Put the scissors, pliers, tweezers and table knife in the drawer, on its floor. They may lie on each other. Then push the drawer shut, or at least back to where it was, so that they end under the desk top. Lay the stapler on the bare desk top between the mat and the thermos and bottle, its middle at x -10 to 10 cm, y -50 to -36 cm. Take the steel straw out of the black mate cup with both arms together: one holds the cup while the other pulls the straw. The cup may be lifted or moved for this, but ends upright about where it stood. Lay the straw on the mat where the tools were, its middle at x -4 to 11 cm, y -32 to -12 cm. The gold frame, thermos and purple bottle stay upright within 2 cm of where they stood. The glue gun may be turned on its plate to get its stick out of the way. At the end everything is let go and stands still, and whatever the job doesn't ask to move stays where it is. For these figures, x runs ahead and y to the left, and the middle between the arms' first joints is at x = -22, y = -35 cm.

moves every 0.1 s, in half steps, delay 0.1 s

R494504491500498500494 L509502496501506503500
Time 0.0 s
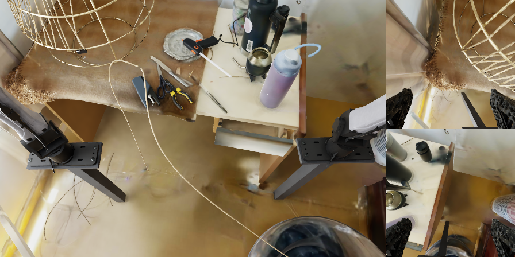C563 R613613394497588547600502504094 L362614392501589546600498501094

R485508482499494497494 L520502494501510505500
R472516462498488496486 L541504487504522509492
R459514445500482493489 L560494482509534517492
R451510433503478490483 L576486475513544524488
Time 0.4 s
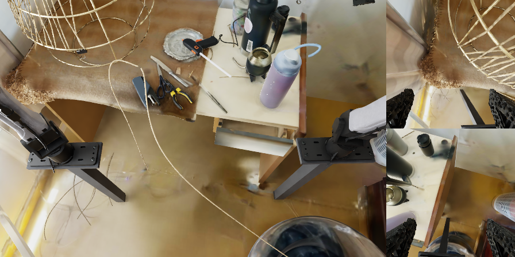C563 R609617390494590543600502508078 L366618390505590543600497494087

R451512426503478488488 L582482472516550528492
R453518427500478488481 L584488473514552527488
R457522428498480487487 L580492476514552527492
R460528427496482488482 L577496477512552526489
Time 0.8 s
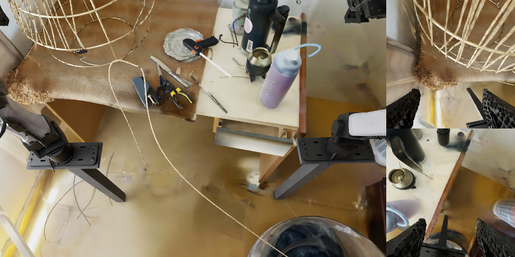C563 R599619380492589544597498524055 L380618385508588546595508469072

R461530425496484488488 L577498477512552526492
R461532425496484488485 L576496475514550527488
R465534427494486487490 L576498475514550527492
R466538433494486487495 L574498474514550527489
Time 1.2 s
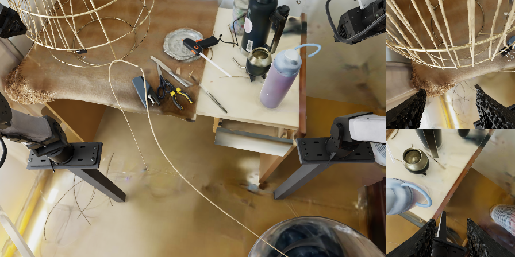C563 R589624369489590541592494540034 L394620381511588546582518446058

R470542438494486487500 L574498474514548527492
R471546443497486486500 L573500476513546524489
R471546447497484486500 L571500475513546524492
R471546452498484487500 L567500478513544524489
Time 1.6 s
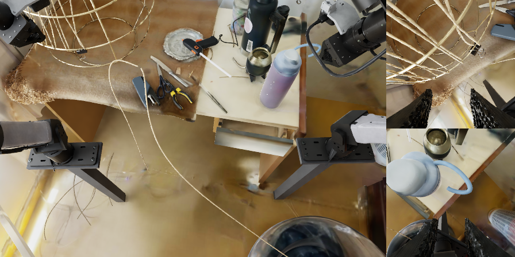C563 R580632359487593535582490556034 L408621376515588546561528426044

R470544456500484488500 L567500478513544524492
R466544459502482489500 L565502481513540524489
R462542463503482490500 L563502484513536524492
R457544471504482493500 L560508497508530526495
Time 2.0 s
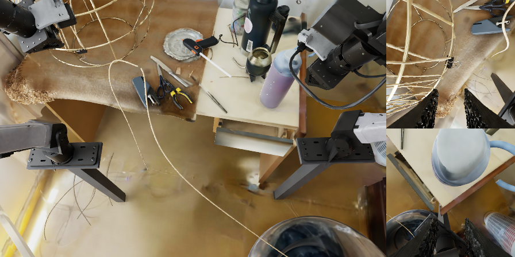C563 R573640349488595530570487570034 L422623372518589542532535412030

R455548478503484495500 L559512507504524528500
R453554485500484496500 L556520524498520531500
R450558491500482496500 L557522537495520532500
R446560493498480499500 L558516544495522527500
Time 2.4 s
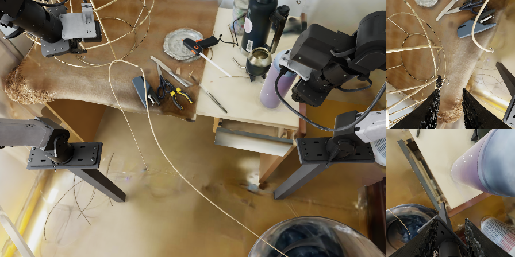C563 R567649345489596526560486579034 L434629372511593535508534406029

R443564494495478501500 L559510542495528523500
R441566493492476502500 L560506543497536517500
R438566491489472503500 L565510544494544517500
R435568489488470504500 L567514543492548516500
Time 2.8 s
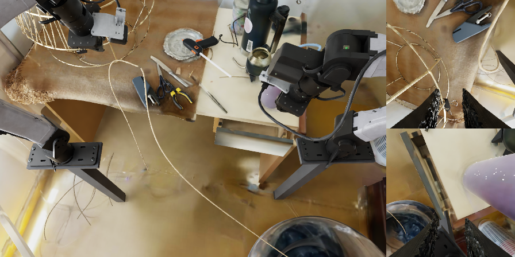C563 R560661345491597522552486584034 L443634379504596527490527404029

R436570487488468504500 L571514541489550514500
R434570486488468504500 L572516536489552514500
R434568486488468504500 L570520531486554515500
R432568485486468503500 L562530521485554517500
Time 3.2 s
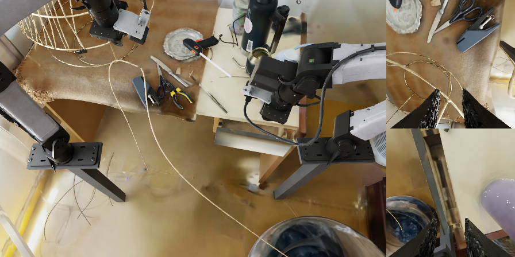C563 R551673344490598514540491591034 L455638387502598521467521408029

R435568484485468505500 L555538514485556517500
R436570482485468505500 L542548504486556520500
R437570481485466505500 L537554501489556519500
R454546484490474505500 L533560499492556516500
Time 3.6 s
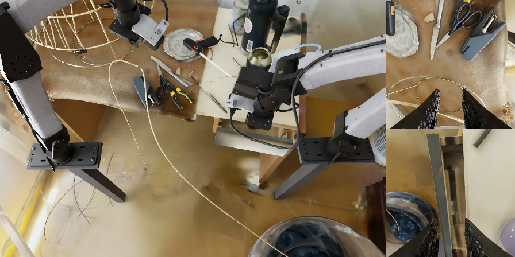C563 R543685343490599507528496596034 L463647390497599514444510418029

R472522485492482505500 L531566502496556514500
R481500489496490507500 L525576501499558518500
R490498489495494504500 L522586502498558520500
R496498488495494501500 L521584503500556519500
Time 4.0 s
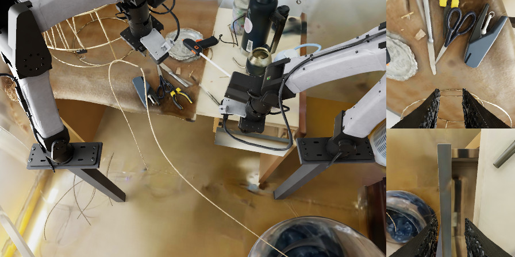C563 R540688343488599505523498597034 L467657390494599513424504435029

R498500487496494500500 L519574507501550517500
R499500490 L515560507503542514500
R500500493 L509538508503530511500
L504534505503526511500
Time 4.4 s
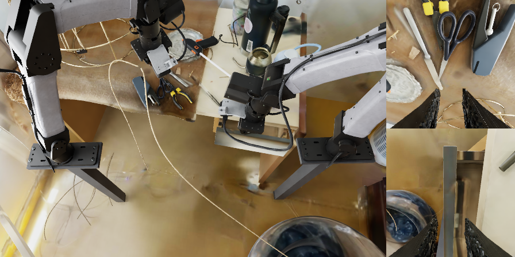C563 R539688341487599503520500598034 L470667391493599515412501452029

L503532502500524512500
L499536497499522513500
L499536495499520513500
L496532495499518513500
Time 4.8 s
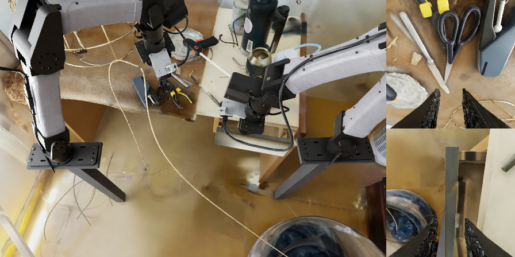C563 R539688341487599502520500598034 L472670392492598517409500459029

L496528495498518511500
L495528497498518511500
L494530494497516512500
L493524496497514512500
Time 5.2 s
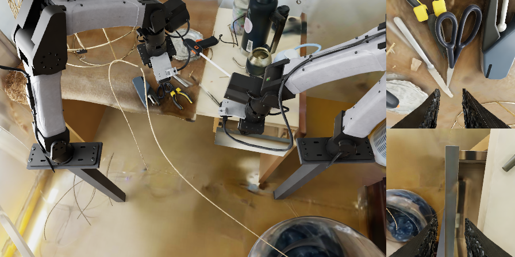C563 R539688341487599502520500598034 L473673392492598518406499465029

L492520493498510511500
L491514492498508511500
L490512494498506511500
L490510494497506510500
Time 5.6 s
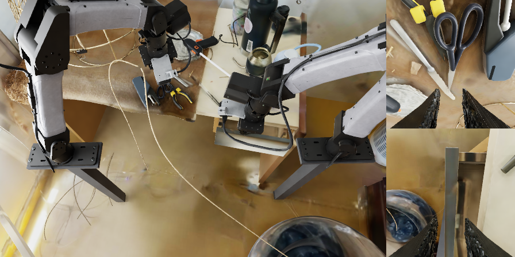C563 R539688341487599503520500598034 L473674392492598518406498467029

L488510493497506510500
L491508492498504508500
L491506492498502508500
L491504492497502505500
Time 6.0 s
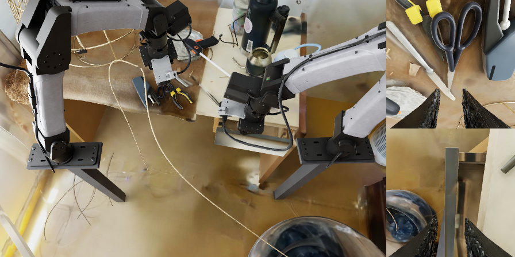C563 R539688341487599502520500598034 L473675392490598519405497469029

L490504494
L491502495
L491500495
L493500496
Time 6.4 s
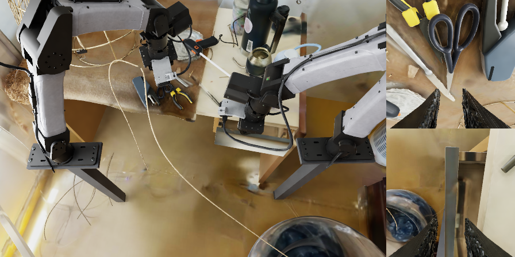C563 R539688341487599502520500598034 L472675392489598518405495470029

L495500497
hold
hold
hold
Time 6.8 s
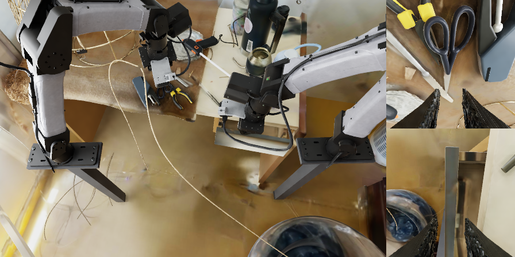C563 R539688341487599502520500598034 L472676391488598517405494470029

hold
R500506500 L502510504
R500512500 L503520507497498498500
R503524499 L504538509
R502530501 L508550514495498497500
R502528501 L510544515497498493500
R504536500 L514538520499498490500
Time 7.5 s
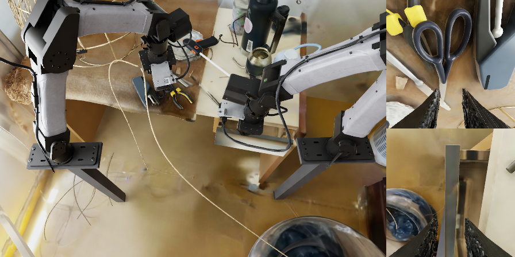C563 R539690341488599502520500598034 L470682391484598514405489470029

R505540499 L516530519500500488500
R508544498 L519528519502500489500
R505536499 L518526516502500489500
R503530499 L516518512501500491500
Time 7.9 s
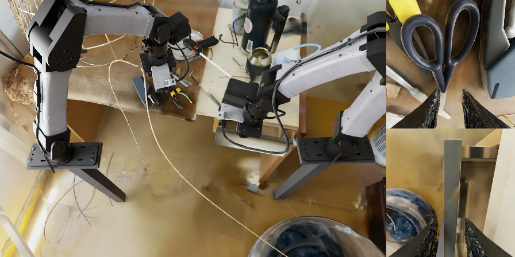C563 R539695341489599502520500598034 L470685392485598514405490470029

R503528499 L516510512501498491500
R504530500 L516506512501498491500
R505532499 L516506512501498491500
R505530499 L516504512502498489500
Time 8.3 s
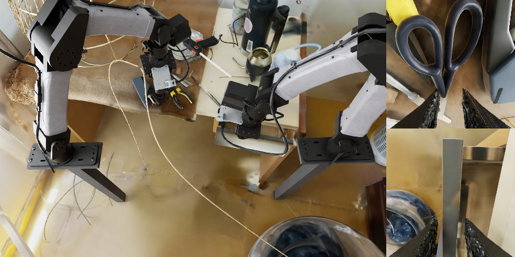C563 R539697341489599502520500598034 L470686392485598514405490470029

R507522497 L516504512502498489500
R508516498 L514504511502498492500
R508512498 L510502506
R511512497 L508502502
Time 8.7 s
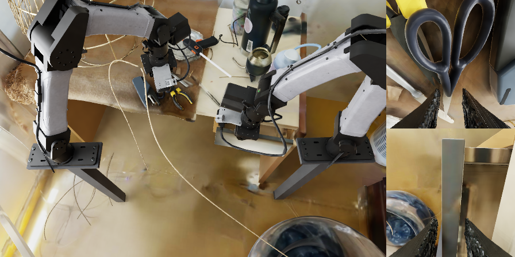C563 R538699341488599502520500598034 L471687393488598514405493469029

R511512497 L506498501
R511512497 L503498502
R508510498
R503506499
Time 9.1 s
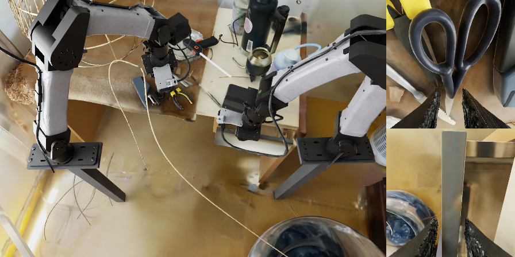C563 R539700341488599502520500598034 L472687393489598514405493469029

hold
hold
hold
hold
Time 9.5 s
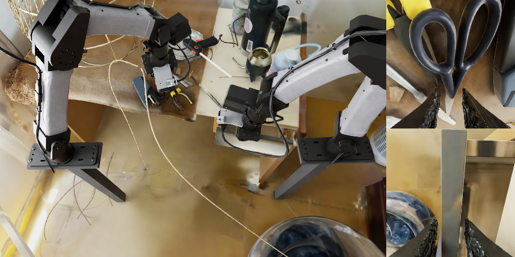C563 R539700341487599503520500598034 L472687393489598514405493469029

hold
hold
R503500499500502500475 L502498501500500500471
R503500499500502500475 L502498501500500500471
R503500499500502500487 L500498500500500500490
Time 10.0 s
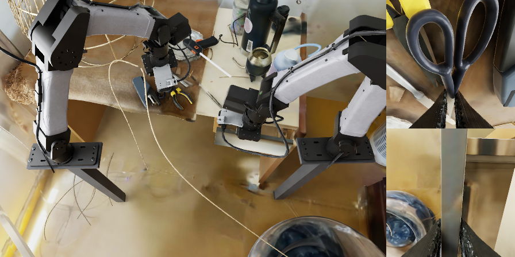C563 R539700341488599502520500598017 L472687393488598514405493470010

R502500501500500500492 L502498501501500498491
R502500501500500500492 L503498499501500498491
R500500500500500500492 L503498499501500498491
R499500490 L502494501
R497500477 L502488501
R491500453 L503476499
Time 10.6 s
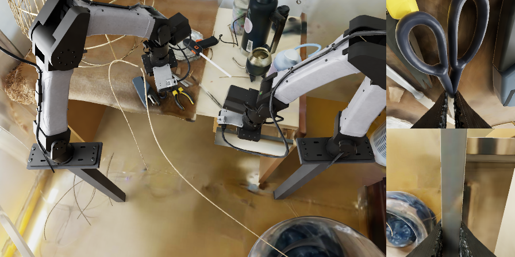C563 R539700341488599503521500598017 L472687393488598514405493470009

R487500432 L504466498
R482500417 L508452495
R483500412 L506442487
R481500411 L511434478
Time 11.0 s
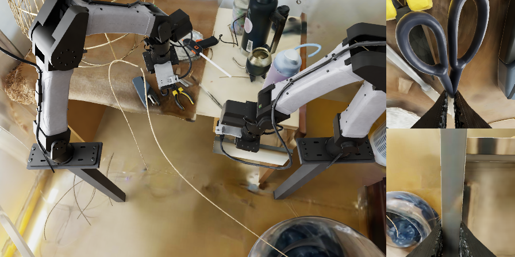C563 R537700329487599503521500598017 L474683395490598516405495469009

R481498411 L517428468
R479498410 L508444467495500504491
R479498410 L495462474495498504491
R479498408 L481478477494498506491
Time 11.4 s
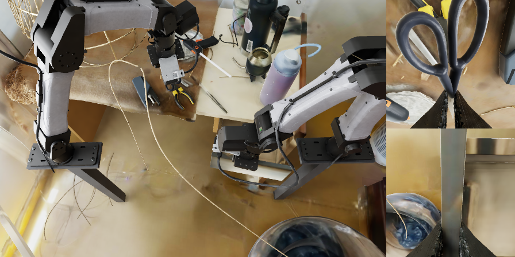C563 R534700316486599503521500598017 L478677393491598516405496470009

R479498408 L481482481494498506491
R479498408 L485482486
R478498409 L487482487
R484500437 L492482490
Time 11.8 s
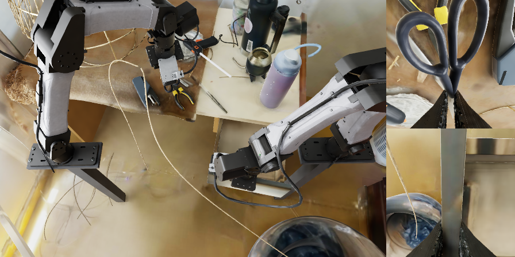C563 R531700302486599503521500598017 L477677392488598514405493469009

R486498442 L494482494
R485500447 L498484499
R484500441 L502484501
R487500455 L503488502
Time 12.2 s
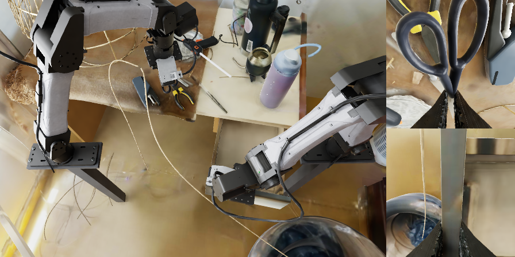C563 R529700294486599503521500598017 L476675391487598513405492469009

R489500463 L503492502
R489500468
R488500465
R490500466
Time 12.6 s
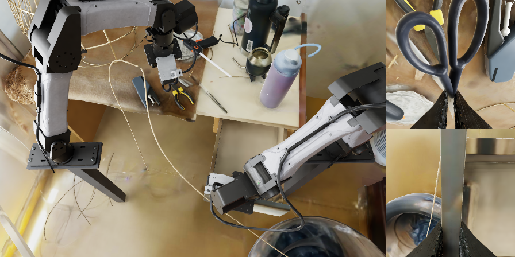C563 R528700289486599503521500598017 L476674391488598514405493469009

R490500470
R490500473
R490500473
R490500473
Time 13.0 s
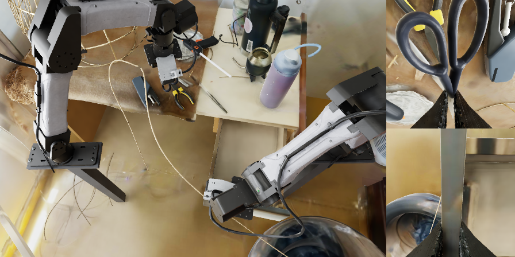C563 R528700286486599503521500598017 L476674391488598514405493469009

R492500479
R493500484
R494500487
R494500487
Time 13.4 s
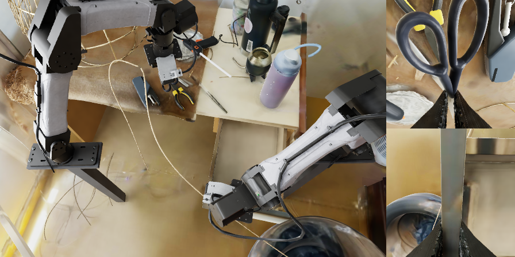C563 R527700285486599503521500598017 L476674391488598514405493469009

R495500490
R496500495
hold
hold
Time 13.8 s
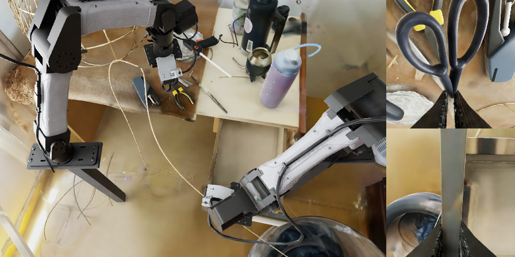C563 R527700283487599503521499598017 L476674391488598514405493469009

hold
R499500502500498500517 L510502487503502499491
R498500503500498500517 L520502475503504499491
R499500502500498500512 L536504456503508499491
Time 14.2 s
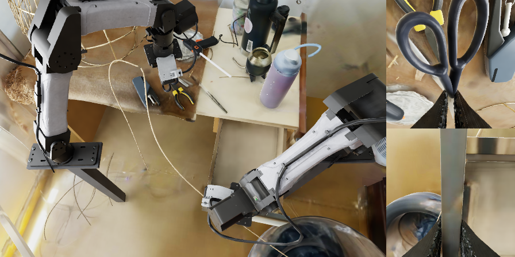C563 R527701283488599504521499598033 L477674390489598514405493469009

R496492500 L547506442505510499491
R496484500 L551506435507510500491
R496476500 L549508434507510500491
R499458497 L547510437507508500491
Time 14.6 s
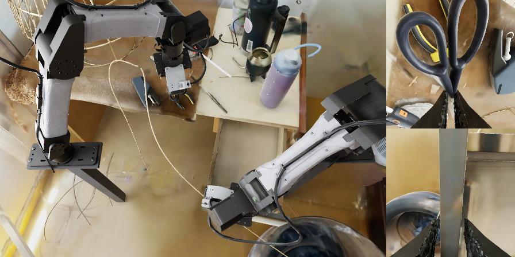C563 R527701283488599504520498598033 L486674379491598515403494477009

R503444495 L545510441509506501491
R514430488499496502500 L546510444509506501491
R522420478497494501500 L549512446511506502491
R541428464498490496500 L553514448511506502491
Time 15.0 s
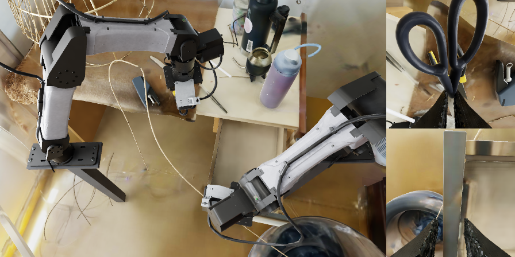C563 R528695282488599504518499598033 L494673368494598518402497483009

R553442455498488492500 L550520448511506504491
R568456450499486490500 L545532445509506508491
R574464447498488487500 L539542444509506512491
R575464445497488489500 L536544445508506514491
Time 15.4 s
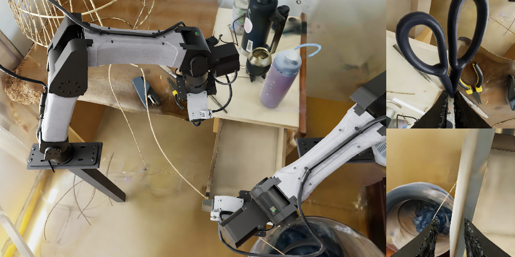C563 R536691274493600503508498600033 L505672357499598522401501489009

R572462443496490491500 L536544445509506512491
R551464463497496493500 L535548446509504512491
R529468483 L533552445506502513491
R512472500497506498500 L533558445506500513491
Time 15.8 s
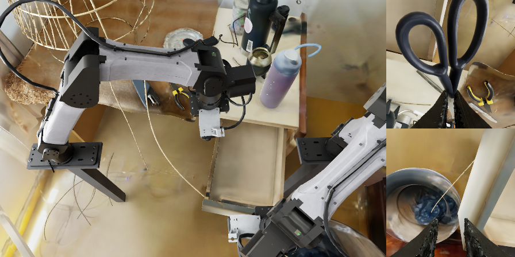C563 R544689266497600502500498600033 L513674347500597523400502493009

R507474504497506501500 L530564446506498513491
R503474502496506502500 L528568447506498513491
R502478501 L528570447506498513491
R502490501 L527572448506498513491
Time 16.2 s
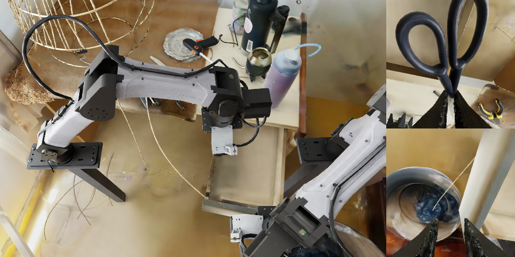C563 R545686266496600501502499600033 L521678336501597523400502495009

R503500502 L526576450506500513491
R503502502 L523584458504504512491
L520592463503510511491
L518600474498514511491
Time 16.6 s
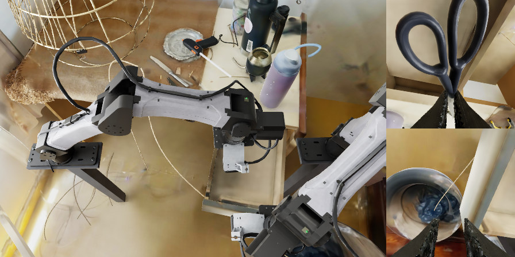C563 R545686266496600501503499600033 L528685328501597523400502497009

L522604478496520507491
L527608482493524503491
L530606481491526499491
L525594482493522500491
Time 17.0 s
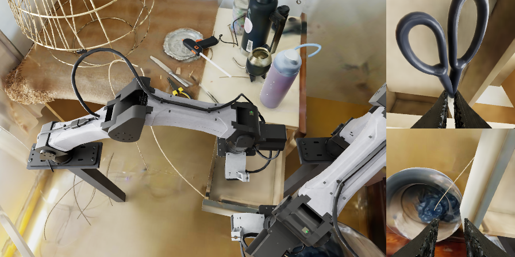C563 R545686266497600501503499600033 L531694325502598521400502504009

L514594488496518502491
L504594489497516505491
L501594491499514506491
L495586492499510506491
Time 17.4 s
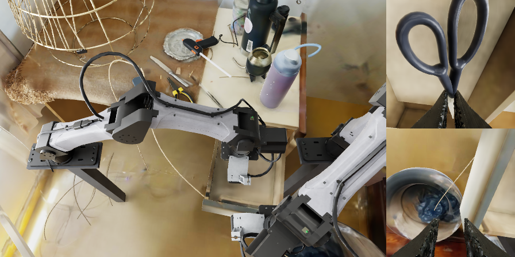C563 R545686266497600501503499600033 L534699324506598519400505509009

L490584494499508509491
L487582494499508509491
L489582496499508509491
L486584496501508510491
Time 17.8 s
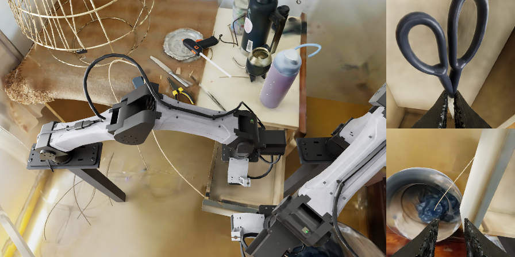C563 R545686266497600501503499600033 L535702324507598518401506509009

L486586496501508510491
L483582497501506510491
L483576497501506510491
L483570497501506510491
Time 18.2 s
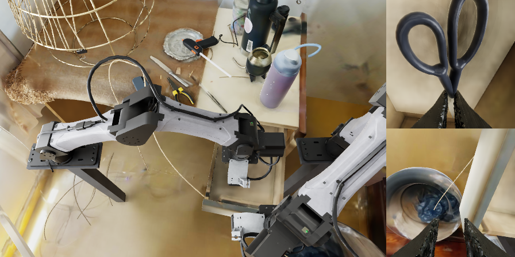C563 R545686266497600501503499600033 L535704324507598518401505510009

L483566497501506510519
L483564497501506510519
L483564497501506510516
L483564497501506510500
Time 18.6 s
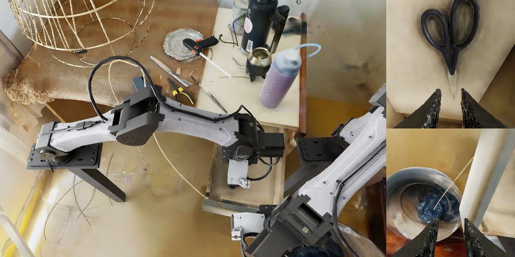C563 R545686266497600501503499600033 L535705324507598518401505510027

L480558498501506510500
L485540498500504507500
L495514497
L504498498
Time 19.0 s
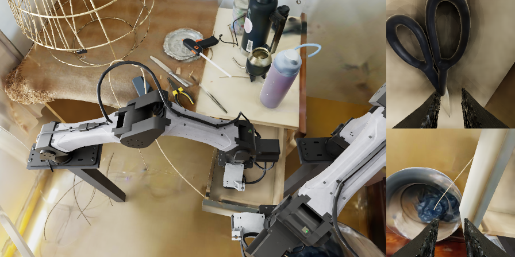C563 R545686266497600501503499600033 L533713324503598518401501512027

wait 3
L500488500
L500478500
L500458500
L500438500
L496418507500496500500
